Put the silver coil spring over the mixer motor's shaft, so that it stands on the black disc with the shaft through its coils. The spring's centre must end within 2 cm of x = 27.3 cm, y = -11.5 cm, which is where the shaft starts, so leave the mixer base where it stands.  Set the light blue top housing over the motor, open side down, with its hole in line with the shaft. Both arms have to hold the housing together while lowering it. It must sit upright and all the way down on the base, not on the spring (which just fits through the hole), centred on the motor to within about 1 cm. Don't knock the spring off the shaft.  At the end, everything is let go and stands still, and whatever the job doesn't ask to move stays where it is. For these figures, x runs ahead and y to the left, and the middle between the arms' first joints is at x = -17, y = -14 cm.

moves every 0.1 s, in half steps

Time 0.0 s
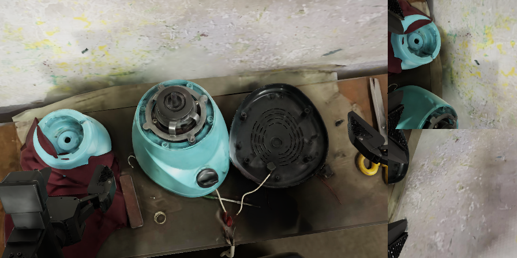C570 R581654323454526585587498548082e600636183 L446659293498559580600498503082e447646172

L521510480491512502460
L541520461484526507460
L546520456484532509464e439480500
L544522454482532509478e438480506
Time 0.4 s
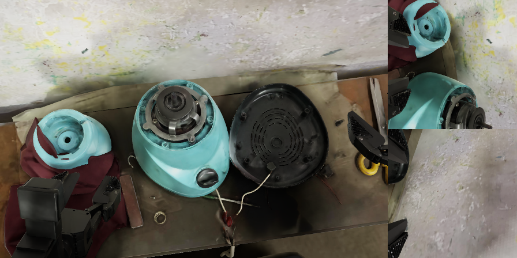C570 R581654323454526585587498548082e600636183 L455663286510568573599501485046e439643172

L541526451480530508494
L541524457482530509500
L541528457482530509500
L546530456482532507500
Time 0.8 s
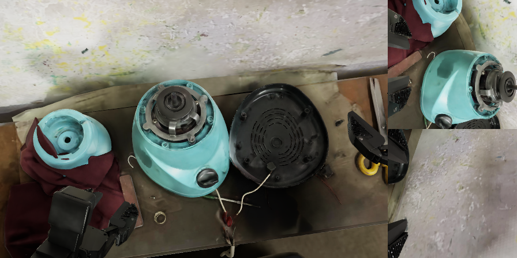C570 R581654323454526585587498548082e600636183 L464668276520577560593503464043e425638177

L547534459480532506500e426464544
L545538462480532508500e433466558
L527524479489518506500
L523522486491516504500
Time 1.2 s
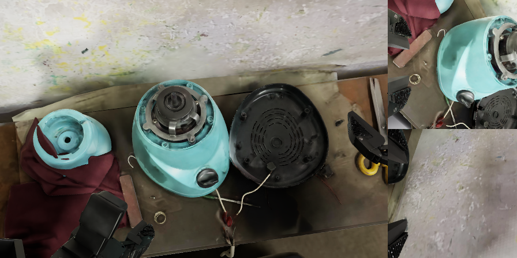C570 R581654323454526585587498548082e600636183 L472674270526584547585502448043e414633185

L528530485489520504500e466478546
L528530485489520504500e461472549
L512518490493512505500
L511516498495508503500
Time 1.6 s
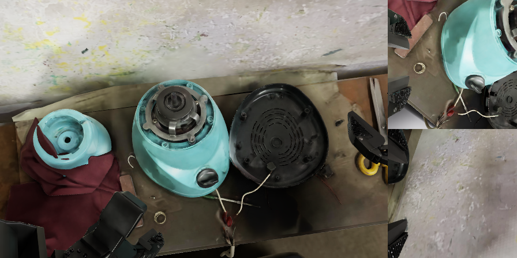C570 R581654323454526585587498548082e600636183 L476679267529588539579501439043e409630193

L509518504495510503500e481484535
L512518502494510501500e474476536
L502516502495508503500
L504514503495506503500
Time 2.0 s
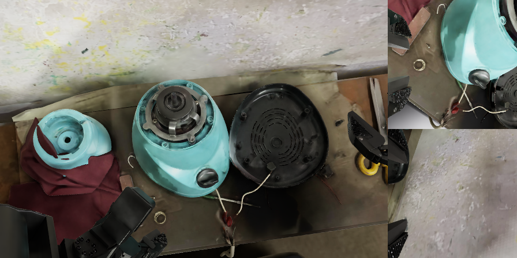C570 R581654323454526585587498548082e600636183 L478682268530589534576499435043e407627198

L505512503496506501500e486484528
L507512504498506502500e478474526
L502514502497506504500
L504508501
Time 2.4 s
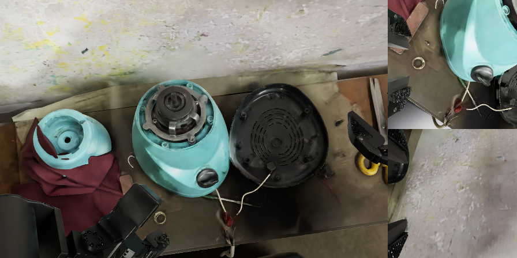C570 R581654323454526585587498548082e600636183 L479685268530590530573499431043e405625203

Le490486510
Le488486508
L496502501
hold
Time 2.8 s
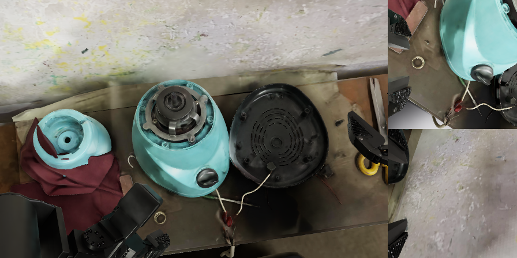C570 R581654323454526585587498548082e600636183 L479685268530591530572498431043e404624204

hold
L507522507
L513542515
L520546512e507506516
L518544510e502500519
